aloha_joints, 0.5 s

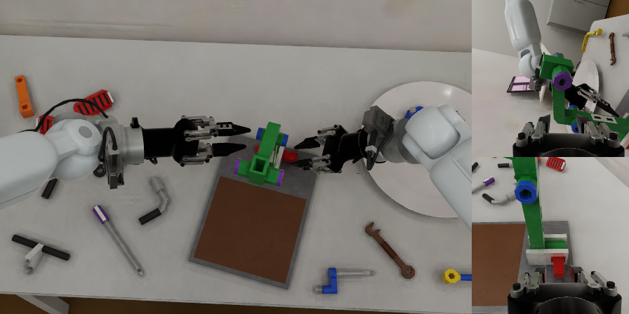R joints -1 54 -56 52 41 -2 -51, 605 -85 50, 14 69 -71, 98 -19 0, 39. L joints -19 -47 91 -75 17 -35 -29, 552 24 214, 24 -95 -21, -27 14 -95, 43. Camera 113 -1 1092, 42 3 -91, 8 -100 0
[-0.325, -0.819, 1.596, -1.314, 0.292, -0.613, -0.509, 0.49, -0.016, 0.947, -0.977, 0.900, 0.714, -0.037, -0.895, 0.44]

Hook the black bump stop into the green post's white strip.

[-0.463, -0.703, 1.728, -1.408, 0.453, -0.602, -0.458, 0.49, -0.063, 0.736, -0.929, 1.145, 0.799, -0.051, -0.822, 0.45]
